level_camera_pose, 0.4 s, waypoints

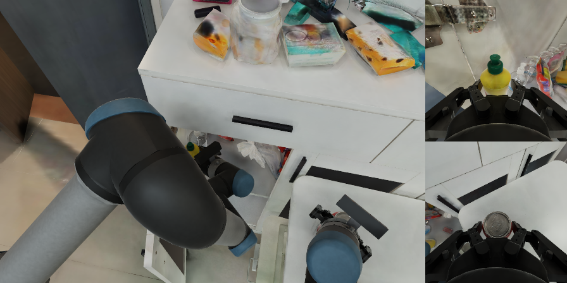R 311 664 190, 46 79 41, 67 -1 -74, 74. L -74 876 517, -57 50 65, 75 0 66, 70. Camera 1044, 0 84 55, 100 0 0
R578666297546579541567499426074 L482719379443550565575500566070

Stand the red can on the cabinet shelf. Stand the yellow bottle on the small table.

R578664297546579541567500426023 L482718379442550565575500567018
